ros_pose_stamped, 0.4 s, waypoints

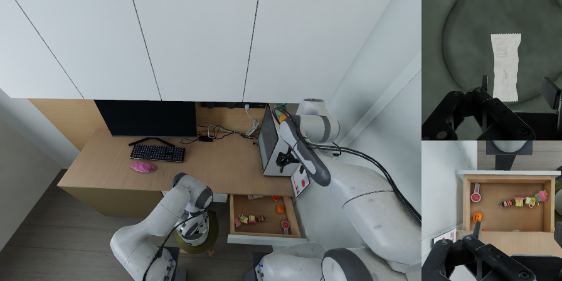R 338 -339 421, -32 0 -95, 0 100 0, 87. L 265 143 -324, -2 2 -100, 100 -5 -2, 67. Camera -79 2 1111, 66 5 -75, 5 -100 -2
right_pose: {position: {x: 0.3376, y: -0.3393, z: 0.4207}, orientation: {x: -0.001, y: -0.987, z: 0.001, w: 0.161}}
right_gripper: {position: 0.0873}
left_pose: {position: {x: 0.2646, y: 0.1429, z: -0.3242}, orientation: {x: -0.726, y: -0.688, z: -0.001, w: 0.014}}
left_gripper: {position: 0.0673}

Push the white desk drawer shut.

right_pose: {position: {x: 0.3377, y: -0.3394, z: 0.4208}, orientation: {x: -0.001, y: -0.987, z: 0.000, w: 0.161}}
left_pose: {position: {x: 0.2689, y: 0.1407, z: -0.1790}, orientation: {x: -0.726, y: -0.688, z: -0.002, w: 0.002}}
left_gripper: {position: 0.0678}
